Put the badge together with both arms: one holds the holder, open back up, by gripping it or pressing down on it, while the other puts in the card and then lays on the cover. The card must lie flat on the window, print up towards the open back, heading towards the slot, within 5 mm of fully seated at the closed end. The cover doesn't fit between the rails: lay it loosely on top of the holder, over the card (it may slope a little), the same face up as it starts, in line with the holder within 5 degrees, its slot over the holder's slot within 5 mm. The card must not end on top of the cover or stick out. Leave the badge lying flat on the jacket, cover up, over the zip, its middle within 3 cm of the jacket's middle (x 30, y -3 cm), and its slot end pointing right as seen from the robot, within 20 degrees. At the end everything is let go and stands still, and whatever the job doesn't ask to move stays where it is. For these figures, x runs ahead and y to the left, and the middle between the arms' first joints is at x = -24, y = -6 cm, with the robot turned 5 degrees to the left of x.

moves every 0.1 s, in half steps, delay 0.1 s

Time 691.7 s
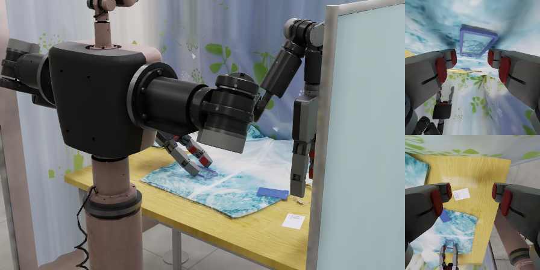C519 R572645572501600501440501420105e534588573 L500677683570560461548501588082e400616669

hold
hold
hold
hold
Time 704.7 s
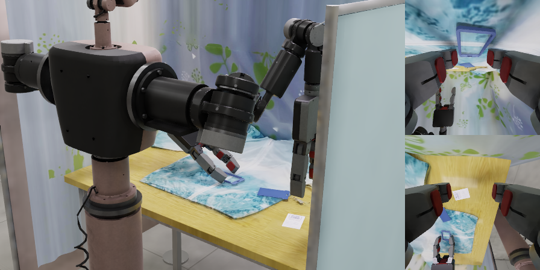C519 R572645572501600501440501420106e534588573 L524677670570557457555495584075e409598676

L500498500
L500494500
L500492500
L492492506499498498500e486456531
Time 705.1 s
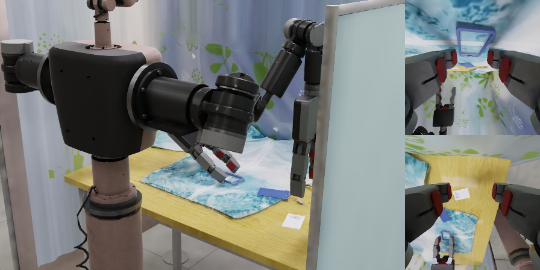C519 R572645572501600501440501420106e534588573 L524677670570557457555495583078e408596677

L486492514498496497500e478440546
L481492521497494500500
L484496515
L486494511496498498500
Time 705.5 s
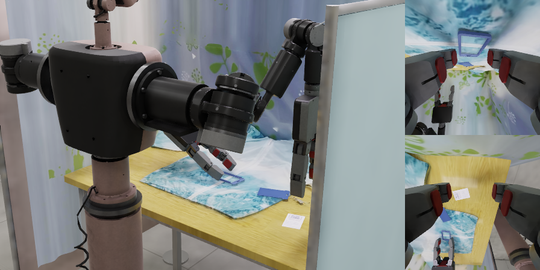C519 R572645572501600501440501420106e534588573 L521675672571556458553497585079e405589683

L489494509
L492498509
L494500505499498498500
L492504506
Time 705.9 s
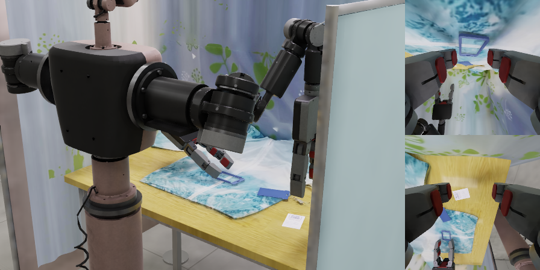C519 R572645572501600501440501420106e534588573 L519675674572554458552498586079e403588685

L491504507497498500500
L493502508497496500500
L494504505
L494502505499498498500
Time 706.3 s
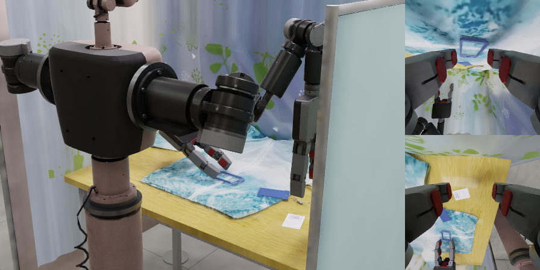C519 R572645572501600501440501420106e534588573 L517676675573553458550499586079e401588687

L495502504
L495502504
L495502504499500498500
L497500505
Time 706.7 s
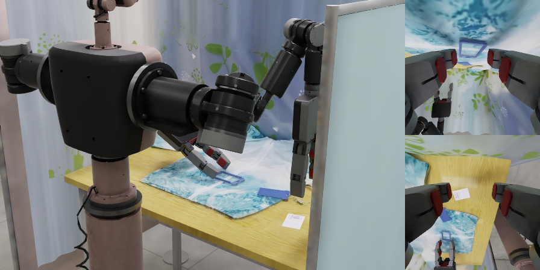C519 R572645572501600501440501420106e534588573 L517676676574553459549499587079e400588688

L497502502
L497502502499498498500
L495502504
L495502504
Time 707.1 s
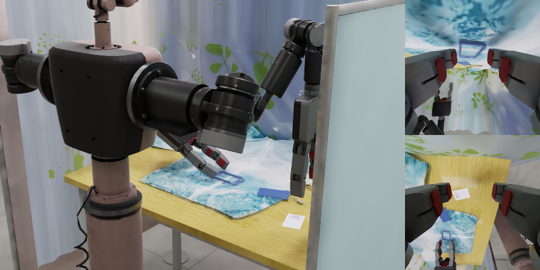C519 R572645572501600501440501420106e534588573 L516676677575552459549499587079e399589688

L497502502
L497502502497498500500
L497500502
L497502502
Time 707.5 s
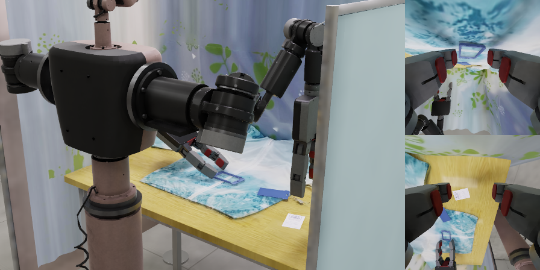C519 R572645572501600501440501420106e534588573 L515677678576551459548500588079e398589689

L497502502
hold
hold
hold
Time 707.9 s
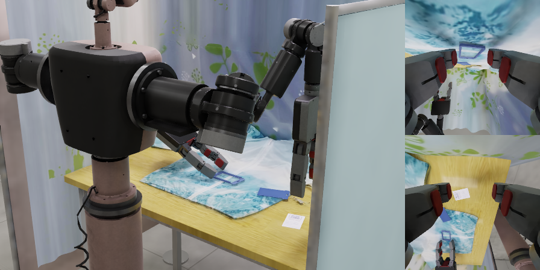C519 R572645572501600501440501420106e534588573 L515677678576551459548500588079e398589689

hold
hold
L500494500
L502490499
L502492499
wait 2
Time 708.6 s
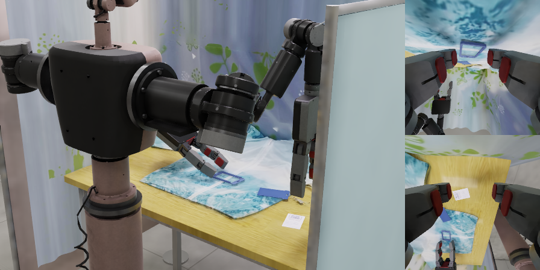C519 R572645572501600501440501420106e534588573 L515675677576551458548500588079e397588689

hold
L500500500500500500460
L500500500500500500460
L500502500500500500481
